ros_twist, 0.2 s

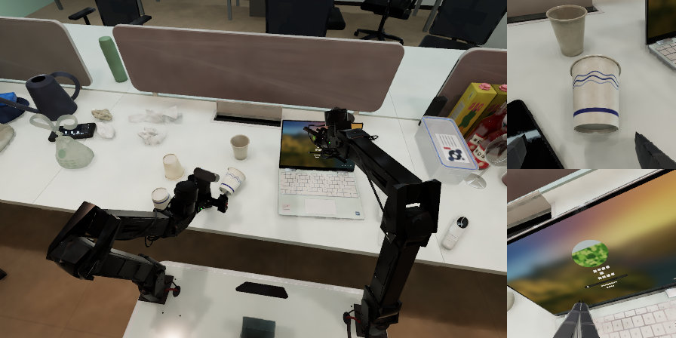R 507 -155 183, 74 11 -67, -18 -92 -35, 0. L 326 194 74, 85 -29 -43, -32 -95 0, 86. Camera -195 -12 810, 65 9 -76, 14 -99 0

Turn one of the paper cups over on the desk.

right_twist: {linear: {x: 0.010, y: -0.030, z: 0.010}, angular: {x: 0.01, y: 0.03, z: -0.03}}
right_gripper: {position: 0.000}
left_twist: {linear: {x: -0.009, y: -0.021, z: -0.011}, angular: {x: 0.03, y: -0.01, z: -0.05}}
left_gripper: {position: 0.087}
